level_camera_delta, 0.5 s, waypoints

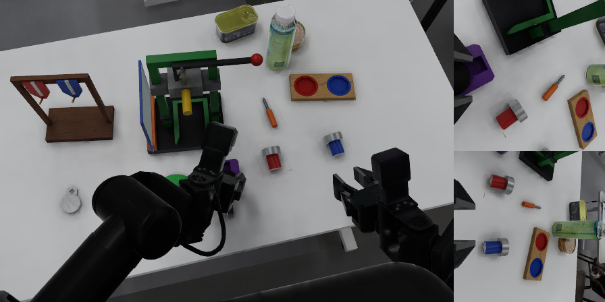R 227 783 277, -25 64 73, 94 0 33, 35. L 1 831 301, 27 80 54, 93 -6 -36, 39. Camera 900, 0 92 39, 100 0 0

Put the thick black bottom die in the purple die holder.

R500500500500500500501 L499506505499499500461
